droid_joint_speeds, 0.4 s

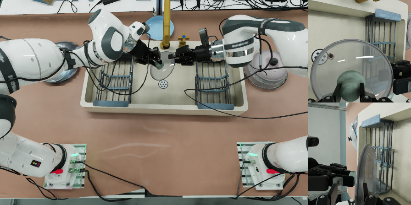R joints 9 5 25 -131 100 131 -44, 431 -44 288, 3 94 -35, -1 -35 -94, 43. L joints -19 7 -23 -120 -48 141 -5, 426 26 265, -4 -62 -78, -2 -78 62, 32. Camera -38 30 1035, 32 1 -95, 0 -100 -2

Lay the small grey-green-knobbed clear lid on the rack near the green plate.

[-0.03, -0.09, -0.03, -0.07, -0.04, -0.07, 0.03, 0.52, 0.00, 0.00, 0.00, 0.00, 0.00, 0.00, 0.00, 1.00]
